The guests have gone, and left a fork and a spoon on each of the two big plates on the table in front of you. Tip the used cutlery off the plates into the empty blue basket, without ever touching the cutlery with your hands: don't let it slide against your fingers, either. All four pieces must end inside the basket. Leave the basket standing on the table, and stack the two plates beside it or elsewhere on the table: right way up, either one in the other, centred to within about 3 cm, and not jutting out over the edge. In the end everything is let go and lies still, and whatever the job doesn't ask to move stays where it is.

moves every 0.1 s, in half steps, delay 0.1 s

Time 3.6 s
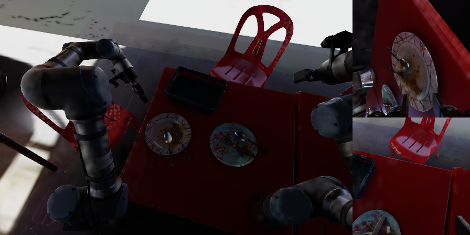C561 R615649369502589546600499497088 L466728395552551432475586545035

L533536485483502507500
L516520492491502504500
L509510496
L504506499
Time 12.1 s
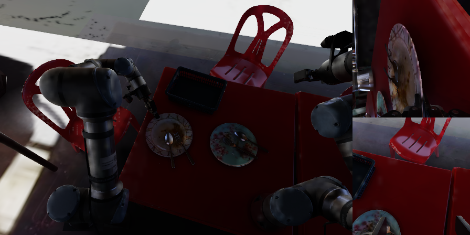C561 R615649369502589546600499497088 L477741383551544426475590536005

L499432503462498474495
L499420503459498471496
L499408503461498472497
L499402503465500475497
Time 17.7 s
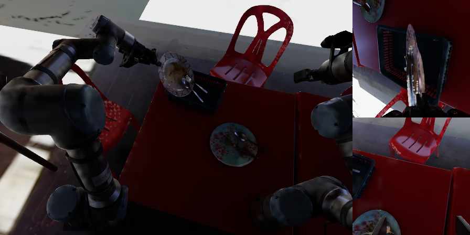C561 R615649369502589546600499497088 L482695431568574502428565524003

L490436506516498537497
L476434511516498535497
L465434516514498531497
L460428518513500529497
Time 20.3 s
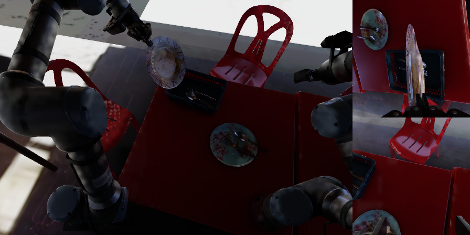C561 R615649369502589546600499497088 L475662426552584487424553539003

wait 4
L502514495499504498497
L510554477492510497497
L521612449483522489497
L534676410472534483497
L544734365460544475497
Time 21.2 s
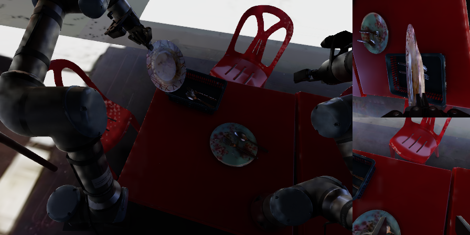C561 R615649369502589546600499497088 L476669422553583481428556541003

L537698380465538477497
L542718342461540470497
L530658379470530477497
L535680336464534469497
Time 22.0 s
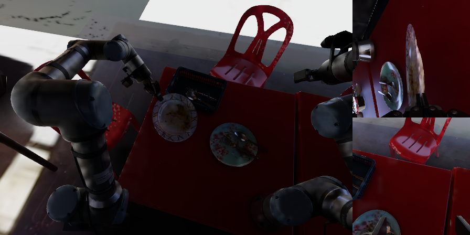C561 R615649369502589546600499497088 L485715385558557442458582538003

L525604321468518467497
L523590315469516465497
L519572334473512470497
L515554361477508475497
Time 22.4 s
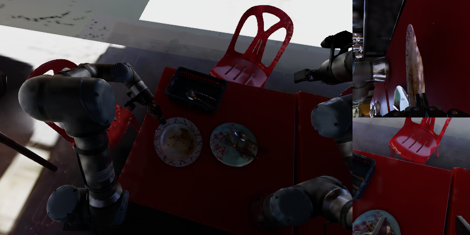C561 R615649369502589546600499497088 L487727364560541431472591529003

L511536401485506482497
L507522440489502489497
L505512468493502494497
L502506484
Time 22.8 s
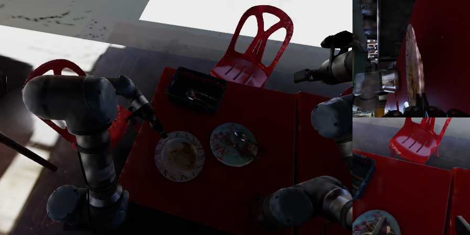C561 R615649369502589546600499497088 L489732350561530427481595523003

L502504493
L500502496
hold
hold
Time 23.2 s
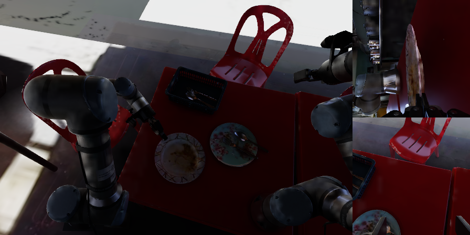C561 R615649369502589546600499497088 L489733349561529426482596522003

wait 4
L501512502
L501524502
L501530502
L500534500
L500534500
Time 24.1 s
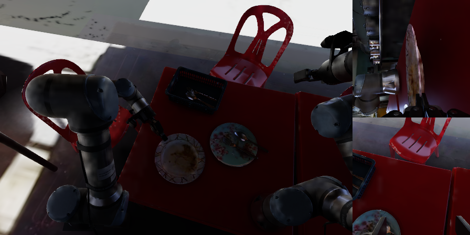C561 R615649369502589546600499497088 L489735350561529426482596522003

L500530500507500506497
L500528500515500511497
L500526500522500517497
L498522501526500522497
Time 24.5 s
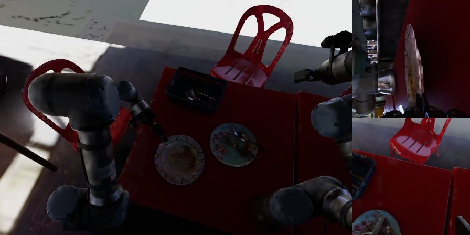C561 R615649369502589546600499497088 L489739349561531427480595524003

L498522501526500522514
L498524501525500520512
L499520503518500514531
L497516503514500509530
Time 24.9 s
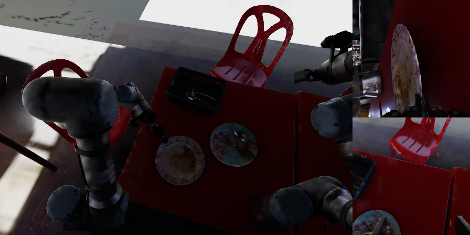C561 R615649369502589546600499497087 L489742349557544431472590533008

L493508509508500505523
L489504515506500504519
L483500522503500503508
L479498528
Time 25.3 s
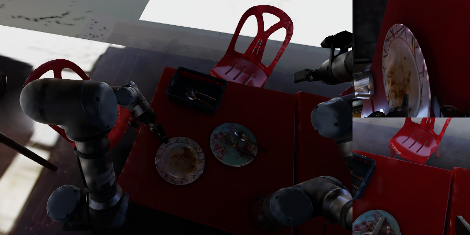C561 R615649369502589546600499497087 L488743350556548433469587537035

L479494528
L480492525
L478478526
L477464528
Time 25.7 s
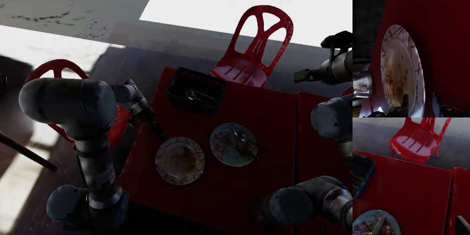C561 R615649369502589546600499497087 L486742353556549433468587538035

L474434532
L473408534
L479420528
L486440518
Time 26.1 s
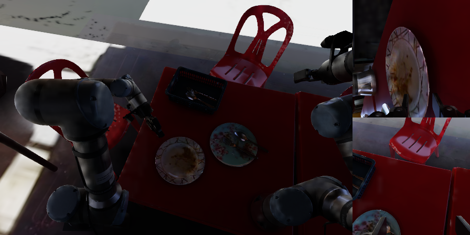C561 R615649369502589546600499497087 L483735357556549433468587537035

L492464512
L494482507
L497490503
L497494503
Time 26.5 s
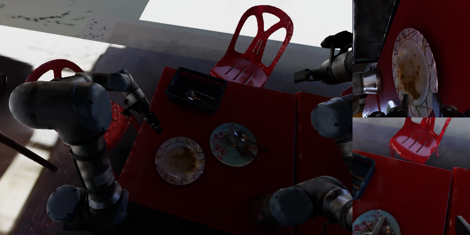C561 R615649369502589546600499497087 L482731358556549433468587537035

L499496503
hold
hold
hold
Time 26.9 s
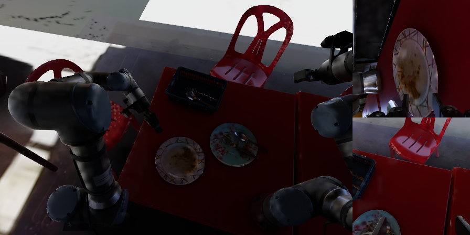C561 R615649369502589546600499497087 L482730358556549433468587538035

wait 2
L508506503500498500500
L527514513501494504500
L558526529504486505500
L598538543505478509500
L635544555505472509500
L669544559505466509500
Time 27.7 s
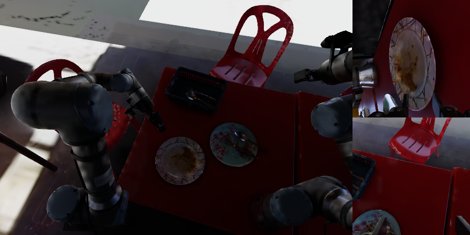C561 R615649369502589546600499497087 L490733362558552438464585538035

L695536555503462503500
L711524547502462499500
L716508532497464493500
L709494513494468490500
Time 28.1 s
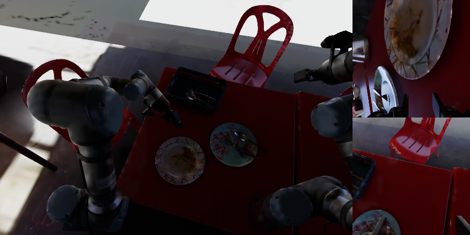C561 R615649369502589546600499497087 L513738369566555449457584533035

L690484497490474487500
L660480487490480487500
L620482483491486488500
L578488485495492491500
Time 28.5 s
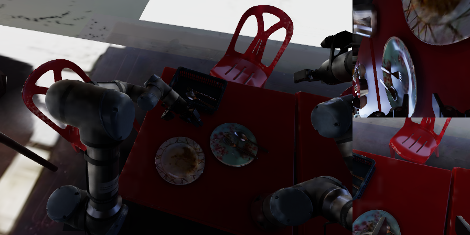C561 R615649369502589546600499497087 L535736369574550455458587526035

L545492489496496495500
L523498493
L511500496
L506502498
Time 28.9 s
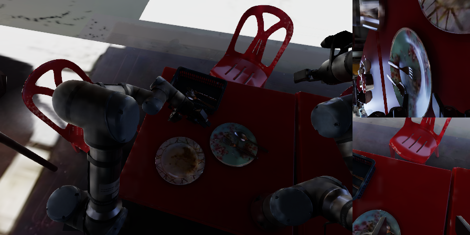C561 R615649369502589546600499497087 L540734368576548456459588524035

L503502497
hold
hold
hold
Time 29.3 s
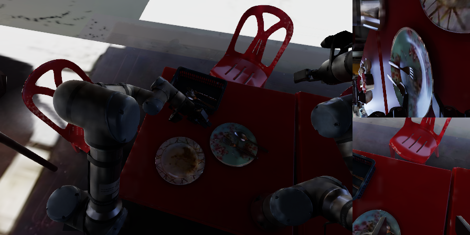C561 R615649369502589546600499497087 L540735368576547456459588524035

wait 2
L501510497
L505518496
L508528493
L510532492
L512536491
L512538491
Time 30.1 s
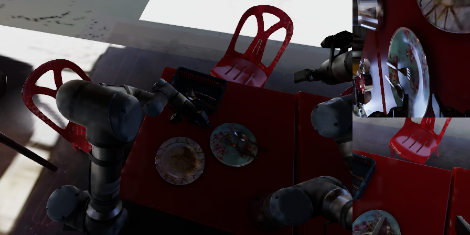C561 R615649369502589546600499497087 L541738367576547455459588524035

L518532486
L524524484
L531518481
L534512478
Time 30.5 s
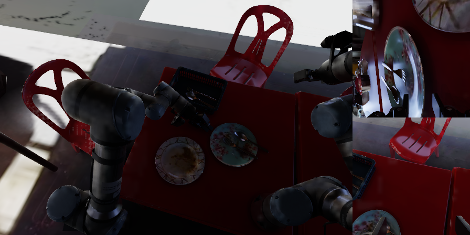C561 R615649369502589546600499497087 L544742366576547455459588524035

L528508483
L530506482
L531506481
L531504481
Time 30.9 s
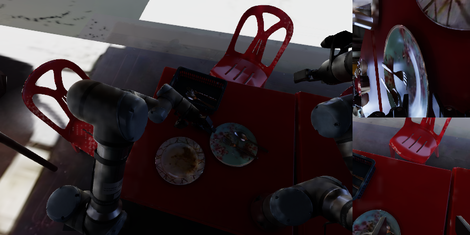C561 R615649369502589546600499497087 L547743363576547455459588524035

L530504482
L521502488
L515502494
L509500496500498500465
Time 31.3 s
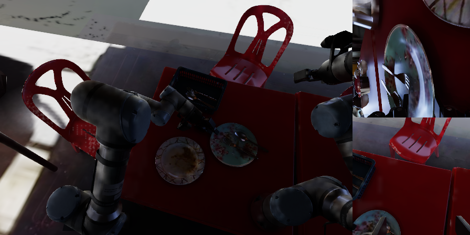C561 R615649369502589546600499497087 L550743361576547455459588524035

L504498500500498500465
L503496501500500500465
L500494500
L500488500497500493478
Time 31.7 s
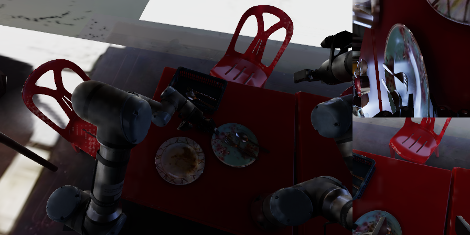C561 R615649369502589546600499497087 L551743361576547456459588523006

L502478499493500488493
L501460502489502478495
L501446502485502473495
L498430501483510472500
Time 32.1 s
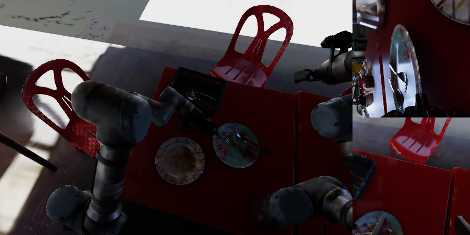C561 R615649369502589546600499497087 L551741361578541454464591520003

L499414503483514472497
L499400503486520475497
L499394503487526477497
L499382503492520484497
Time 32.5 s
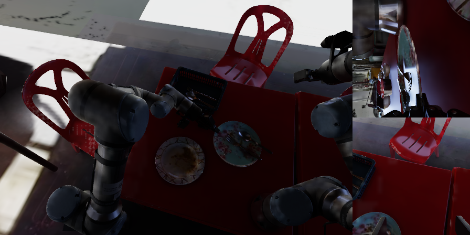C561 R615649369502589546600499497087 L551731361579529446475596516003

L499370503494514490497
L499362503497508493497
L499356503
L499356503
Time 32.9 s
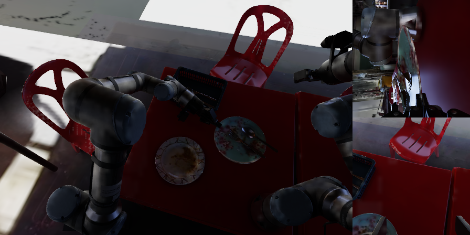C561 R615649369502589546600499497087 L551719361576524440480597514003

L499356503
L499388503
L499422503
L499452503
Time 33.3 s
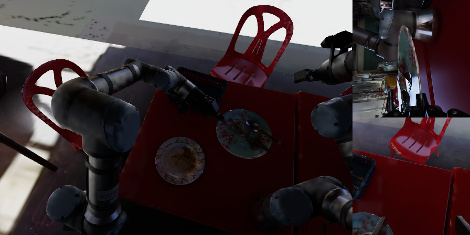C561 R615649369502589546600499497087 L551702361576524440481597514003

L499474503
L499484503
L501490502
L500496500
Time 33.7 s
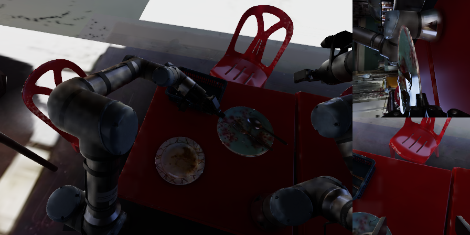C561 R615649369502589546600499497087 L551698361576524440481597514003

hold
hold
L500504500
L500504500
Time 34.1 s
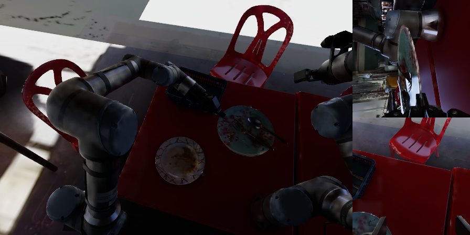C561 R615649369502589546600499497087 L551698361576524440482597515003

L500504500
L499504498
L486510520500496500497
L451524579500488500497
L394544657501476502497
L322566739501462502497
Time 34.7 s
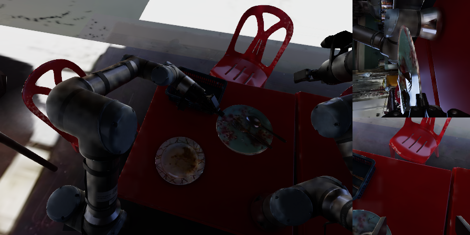C561 R615649369502589546600499497087 L549699364578524442481597515003

L341556710501466502497
L376542655501476502497
L330552680500468500497
L264568716500460500497
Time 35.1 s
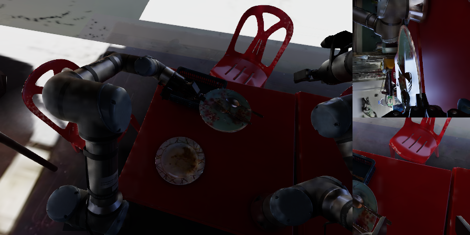C561 R615649369502589546600499497087 L530706390585524454479597512003

L291558684500464500497
L337544638500474500497
L300552642500470500497
L262560648500466500497
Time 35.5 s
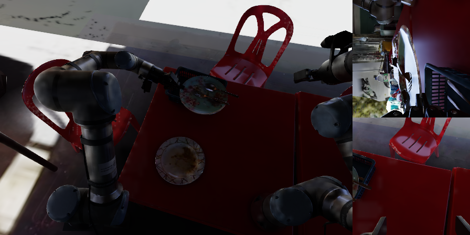C561 R615649369502589546600499497087 L506713412591524466477597509003

L295550623500470500497
L285552614499470498497
L324542583499476498497
L374530557499482498497
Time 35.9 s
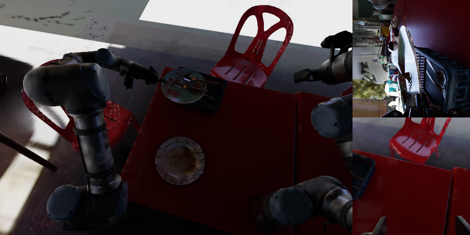C561 R615649369502589546600499497087 L480720427595524478477597505003

L419518536500488500497
L456510519500494500497
L478504509
L489502504
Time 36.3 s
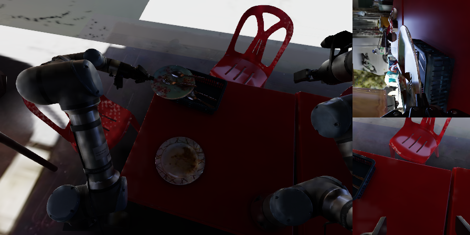C561 R615649369502589546600499497087 L470722431596524483477597504003

L494500502
hold
hold
hold
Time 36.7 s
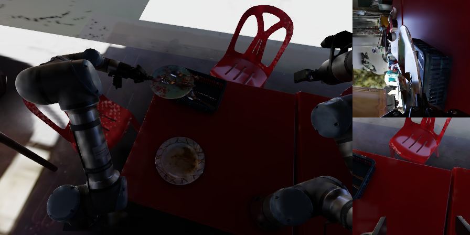C561 R615649369502589546600499497087 L470722431596524483477597504003

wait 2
L504480499504500516497
L504460500507500529497
L510440498510500543497
L514428497514500553497
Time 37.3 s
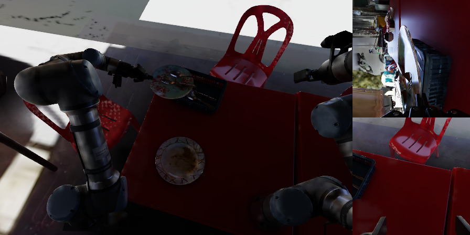C561 R615649369502589546600499497087 L470720432594531483470595506003

L519422495515500554497
L523422493515498556497
L528424494517498554497
L531426492516498552497
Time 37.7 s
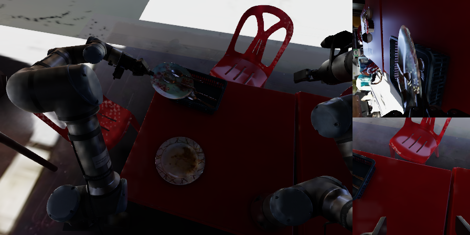C561 R615649369502589546600499497087 L472711431584552485449585511003

L535428491515498550497
L537430490514498548497
L541430490514498546497
L543426490513498544497
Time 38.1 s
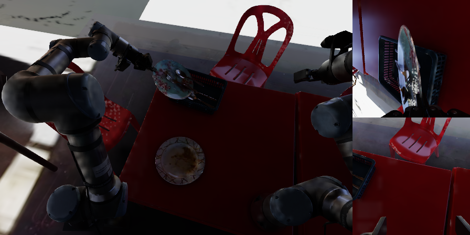C561 R615649369502589546600499497087 L476703430571569489432572516003

L543428490512500542497
L541430490512500542497
L531432492511500541497
L522436496513500540497
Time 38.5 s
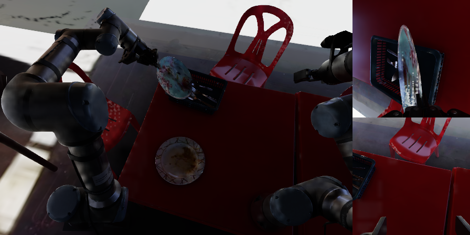C561 R615649369502589546600499497087 L481695428557582492420558519003

L504436500513500538497
L491438504513500538497
L475436508511500534497
L465436509510500532497
